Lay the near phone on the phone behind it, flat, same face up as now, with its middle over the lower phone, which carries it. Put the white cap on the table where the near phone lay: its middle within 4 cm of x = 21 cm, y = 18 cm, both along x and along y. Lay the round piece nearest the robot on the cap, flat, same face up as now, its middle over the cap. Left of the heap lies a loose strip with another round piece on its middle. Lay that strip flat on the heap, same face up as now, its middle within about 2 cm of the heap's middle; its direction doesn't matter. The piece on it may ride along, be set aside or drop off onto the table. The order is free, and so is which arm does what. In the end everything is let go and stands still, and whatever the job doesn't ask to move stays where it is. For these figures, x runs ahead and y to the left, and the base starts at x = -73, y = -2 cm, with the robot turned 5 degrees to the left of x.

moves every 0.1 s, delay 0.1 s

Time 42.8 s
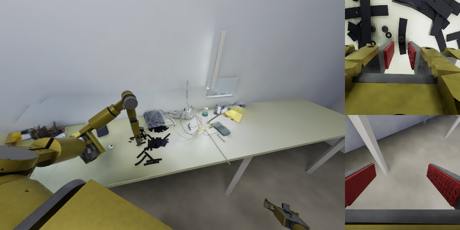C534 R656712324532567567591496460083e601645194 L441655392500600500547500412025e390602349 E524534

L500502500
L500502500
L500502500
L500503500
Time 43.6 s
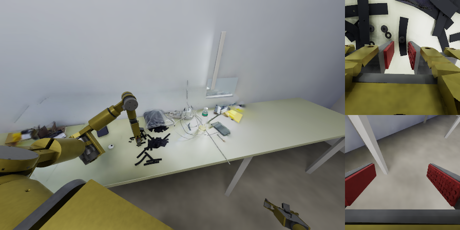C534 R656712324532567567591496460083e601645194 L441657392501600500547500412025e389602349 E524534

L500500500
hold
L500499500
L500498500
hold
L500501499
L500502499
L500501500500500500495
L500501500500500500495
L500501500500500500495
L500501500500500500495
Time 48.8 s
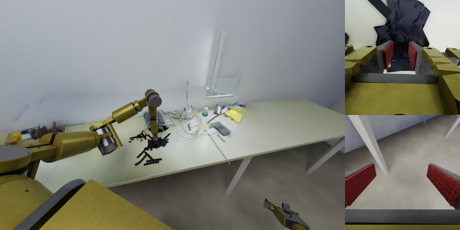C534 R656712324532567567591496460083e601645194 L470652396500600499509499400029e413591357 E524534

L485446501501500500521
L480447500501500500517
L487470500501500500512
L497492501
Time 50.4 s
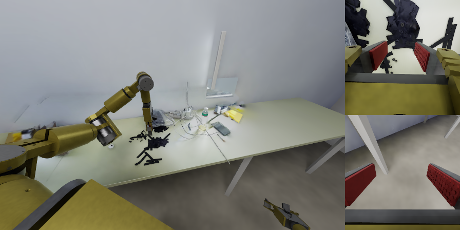C534 R656712324532567567591496460083e601645194 L464632396500600501509501400049e411583359 E524534

done
